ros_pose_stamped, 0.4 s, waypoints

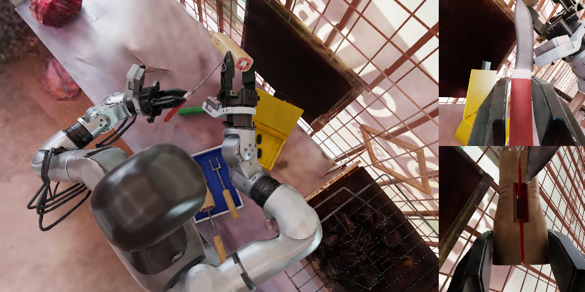R 313 142 324, 61 76 22, -68 36 63, 42. L 203 198 204, 74 -58 33, -66 -57 48, 18. Camera 89 -77 867, 16 20 -97, 78 -63 0
right_pose: {position: {x: 0.3132, y: 0.1418, z: 0.3238}, orientation: {x: -0.058, y: 0.621, z: 0.562, w: 0.543}}
right_gripper: {position: 0.0419}
left_pose: {position: {x: 0.2033, y: 0.1982, z: 0.2037}, orientation: {x: 0.580, y: -0.038, z: 0.671, w: 0.461}}
left_gripper: {position: 0.0184}

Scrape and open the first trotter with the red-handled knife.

right_pose: {position: {x: 0.3136, y: 0.1416, z: 0.3241}, orientation: {x: -0.058, y: 0.621, z: 0.561, w: 0.544}}
right_gripper: {position: 0.0000}
left_pose: {position: {x: 0.2040, y: 0.2008, z: 0.2007}, orientation: {x: 0.585, y: -0.039, z: 0.671, w: 0.453}}
left_gripper: {position: 0.0000}
